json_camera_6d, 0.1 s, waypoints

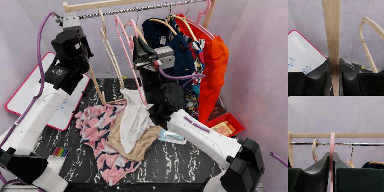R -21 -174 448, -24 -95 -18, 93 -28 24, 6. L -259 -209 599, -31 -73 61, 95 -24 19, 12. Camera 788, -1 -63 -78
{"right": {"position": [-0.021, -0.174, 0.448], "rotation": [0.276, 0.114, -0.954, 0.930, -0.283, 0.235], "gripper": 0.006}, "left": {"position": [-0.259, -0.209, 0.599], "rotation": [-0.009, -0.634, -0.773, 0.951, -0.243, 0.188], "gripper": 0.012}}

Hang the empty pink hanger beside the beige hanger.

{"right": {"position": [-0.048, -0.213, 0.486], "rotation": [0.294, 0.129, -0.947, 0.919, -0.309, 0.244], "gripper": 0.000}, "left": {"position": [-0.259, -0.208, 0.599], "rotation": [-0.015, -0.636, -0.772, 0.951, -0.247, 0.185], "gripper": 0.000}}
